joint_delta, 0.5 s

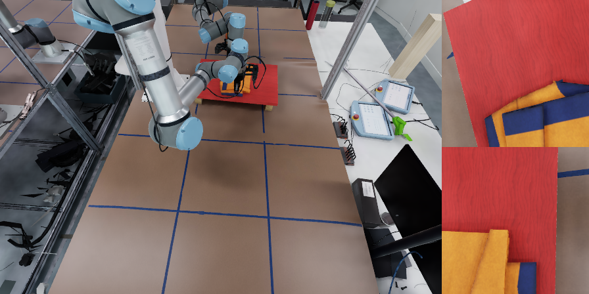R joints 36 -61 103 -81 117 72, 435 -138 130, 1 21 -98, -6 -98 -21, 26. L joints -29 -143 -87 -93 -117 -235, 396 -68 150, -7 -20 -98, 32 92 -21, 26. Camera 400 -1130 979, -3 57 -82, 100 6 0

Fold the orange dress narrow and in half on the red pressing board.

R486498461544490506501 L508518527454506495501
